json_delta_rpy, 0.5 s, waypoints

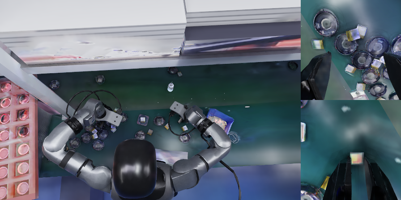R 275 -198 13, 14 16 -98, 79 -62 2, 16. L 254 159 102, -6 -12 -99, -91 41 1, 65. Camera 6 -29 1000, 36 -1 -93, -4 -100 0

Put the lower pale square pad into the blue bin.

{"right": {"position": {"x": -8.3, "y": -5.2, "z": 37.8}, "rotation": {"roll": 0.3, "pitch": 1.7, "yaw": 0.4}, "grip": 0.13}, "left": {"rotation": {"roll": -0.2, "pitch": 0.1, "yaw": -0.3}, "grip": 0.83}}
